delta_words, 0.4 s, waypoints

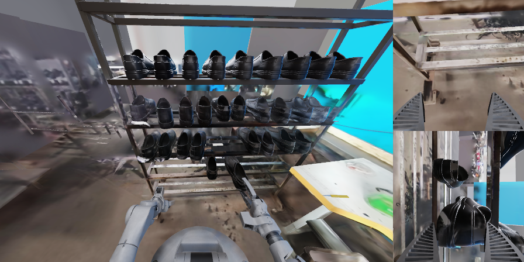R 280 634 384, -10 18 98, -2 -98 18, 90. L -209 840 393, 0 86 52, 100 1 -1, 119. Base. Camera 559, 0 54 84, 100 -1 0

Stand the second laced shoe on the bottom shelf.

R left 1 down 46 away 94 tipaway 0 close 41 L right 0 B500500500
